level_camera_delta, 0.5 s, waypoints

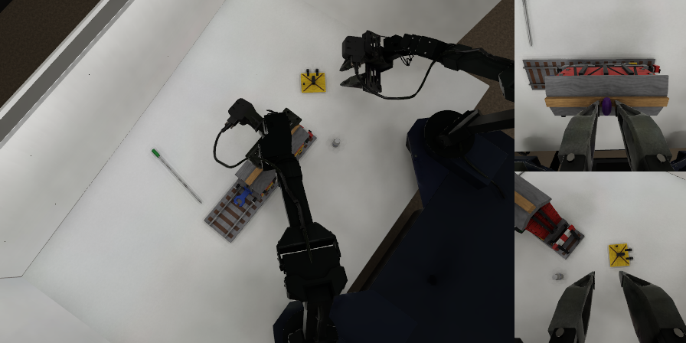R 222 1120 492, -57 82 2, 4 0 100, 35. L 36 1107 292, 0 100 0, 63 0 77, 22. Camera 1280, 0 98 21, 100 0 0

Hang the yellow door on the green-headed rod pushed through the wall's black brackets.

R500500500500500500499 L476453497500503500499
